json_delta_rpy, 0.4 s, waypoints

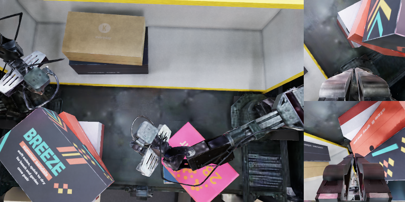R -138 29 267, 15 76 -64, -85 43 30, 0. L 17 329 295, -35 -14 -93, -83 52 23, 0. Camera -147 -29 989, 20 1 -98, 4 -100 0

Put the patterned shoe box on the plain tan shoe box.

{"right": {"position": {"x": -67.5, "y": 12.2, "z": 10.6}, "rotation": {"roll": 4.6, "pitch": 11.1, "yaw": -2.1}}, "left": {"position": {"x": -36.3, "y": 15.6, "z": 2.2}, "rotation": {"roll": -2.3, "pitch": -0.9, "yaw": -4.7}}}
